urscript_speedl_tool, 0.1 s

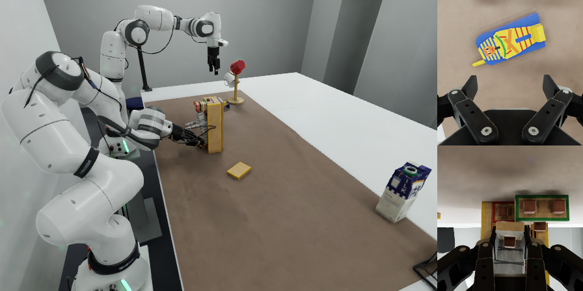R -89 596 996, 84 49 22, -26 0 97, 31. L -34 408 1549, -1 100 0, 39 0 -92, 87. Camera 647, 0 53 85, 100 0 0

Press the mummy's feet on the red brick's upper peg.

speedl(in_tool([0.004, 0.011, -0.001, 0.03, -0.04, 0.01]), a=5) # right
rq_move(254) # right
speedl(in_tool([0.000, 0.000, 0.000, 0.00, 0.00, 0.00]), a=5) # left
rq_move(3) # left
